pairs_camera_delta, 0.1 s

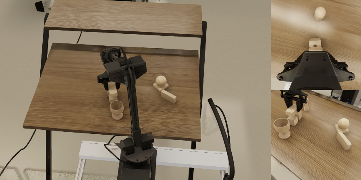R -86 -16 1404, 1 68 73, 99 -13 11, 29. Camera 1091, -1 -67 -74

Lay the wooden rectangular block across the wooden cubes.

position x=-2 y=+2 z=+6 rotation rx=+0.2 ry=-0.9 rz=-0.9 grip=-11
